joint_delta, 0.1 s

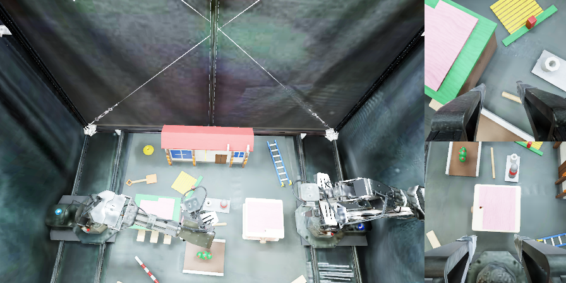R joints -1 -50 20 1 92 0, -5 -301 342, 0 45 -89, 100 1 0, 42. L joints -13 27 -12 24 99 -131, -7 70 117, 49 31 -81, 45 -89 -7, 38. Camera -216 4 1238, 43 -1 -90, 2 -100 2

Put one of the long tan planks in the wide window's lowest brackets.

R500500500500500500501 L416358656478405551502
